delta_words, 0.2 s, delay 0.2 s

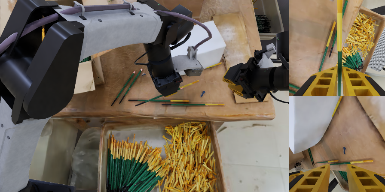R 207 559 287, -52 77 37, 63 64 -45, 22. L 32 556 263, 19 95 -24, 29 -29 -91, 5. Camera 651, -6 91 41, 100 7 0

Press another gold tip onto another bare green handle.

R right 43 down 7 away 11 tipnear 1 ccw 18 tipright 14 open 1 L left 33 down 29 near 24 tipaway 16 cw 13 tipleft 8 close 5
